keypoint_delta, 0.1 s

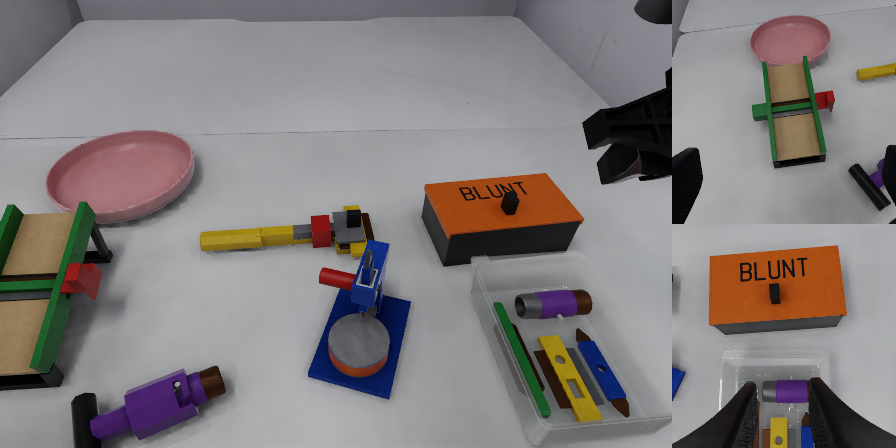R 242 215 310, -10 84 54, 99 4 12, 27. L -322 161 97, -2 50 87, 100 9 -3, 100. Camera 427, 0 67 74, 100 0 0

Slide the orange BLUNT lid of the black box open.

R493511536507504496498502496
